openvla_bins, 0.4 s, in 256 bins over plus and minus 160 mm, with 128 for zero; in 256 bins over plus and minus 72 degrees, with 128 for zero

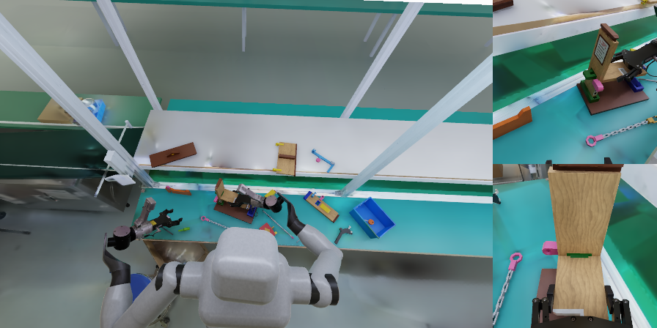R -75 186 1145, -83 -4 56, 36 -82 46, 64. L -357 259 1031, 57 -15 81, 76 46 -45, 69. Camera 1196, 2 -49 -87

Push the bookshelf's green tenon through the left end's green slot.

128 128 128 128 128 128 255 128 128 128 128 128 128 250
